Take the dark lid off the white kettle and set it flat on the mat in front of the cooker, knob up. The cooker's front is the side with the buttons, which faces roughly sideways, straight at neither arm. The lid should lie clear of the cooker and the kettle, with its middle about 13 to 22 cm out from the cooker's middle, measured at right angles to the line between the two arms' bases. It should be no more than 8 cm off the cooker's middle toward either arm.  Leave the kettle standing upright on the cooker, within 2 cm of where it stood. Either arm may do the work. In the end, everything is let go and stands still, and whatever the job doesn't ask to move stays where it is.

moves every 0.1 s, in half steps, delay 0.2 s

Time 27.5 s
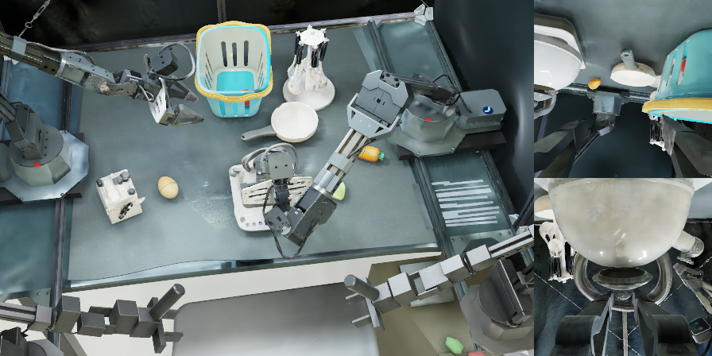C553 R500772470478515597402496479019 L463771504583553515475511596063

R506508469
R505508474
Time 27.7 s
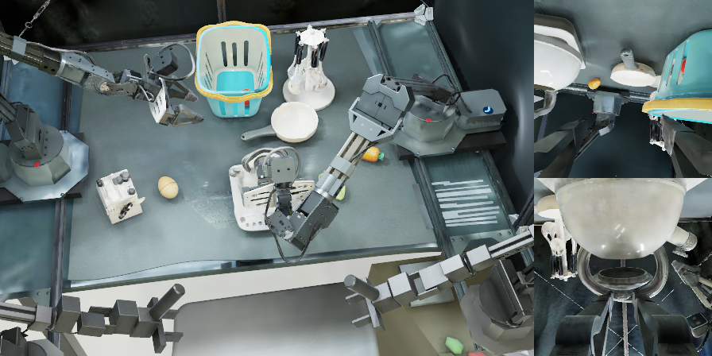C553 R501772467478515596402496478019 L463771504583553515475511596063

R505506476
R505506476
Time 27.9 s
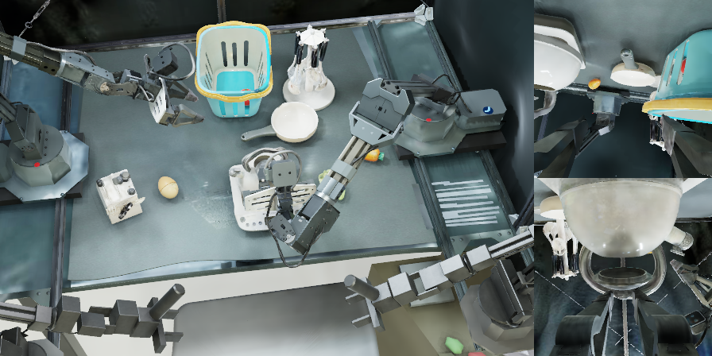C553 R501772465478515596402496478019 L463771504583553515475511596063

R505506474
R505508478
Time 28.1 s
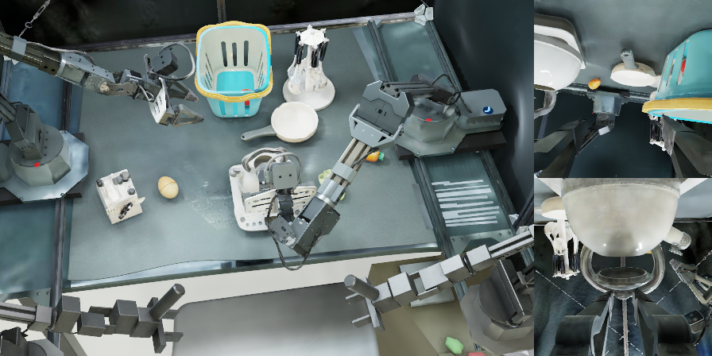C553 R501772464478515597402496479019 L463771504583553515475511596063

R504508484
R504510488
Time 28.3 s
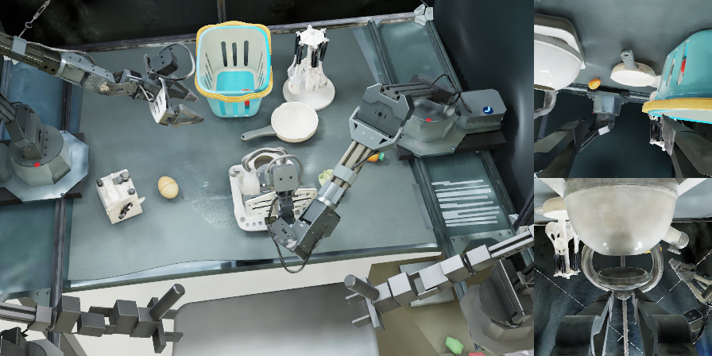C553 R502772463478515596402496479019 L463771504583553515475511596063

R503508492
R503508492
